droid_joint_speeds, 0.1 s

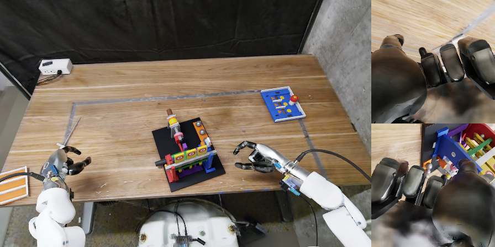R joints -97 -33 16 -118 -1 15 22, 369 -177 121, 6 90 -42, -98 14 16, 36, tips -20 -143 240, -19 -188 241, 3 -143 142, 23 -147 143, 40 -148 124. L joints 94 9 -13 -141 49 33 -21, 433 360 116, 46 -35 -82, 56 83 -4, 35, tips -45 144 233, -44 188 232, -19 151 138, 1 153 133, 18 163 120. Camera 34 36 875, 55 -5 -83, -10 -100 0

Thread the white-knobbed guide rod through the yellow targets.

[0.00, 0.00, 0.00, 0.00, 0.00, 0.00, 0.00, 0.60, 0.000, 0.000, 0.000, 0.000, 0.000, 0.000, 0.000, 0.000, 0.000, 0.000, 0.000, 0.000, 0.000, 0.000, 0.000, -0.07, 0.00, -0.04, 0.10, -0.02, 0.00, 0.06, 0.60, 0.000, 0.000, 0.000, 0.000, 0.000, 0.000, 0.000, 0.000, 0.000, 0.000, 0.000, 0.000, 0.000, 0.000, 0.000]
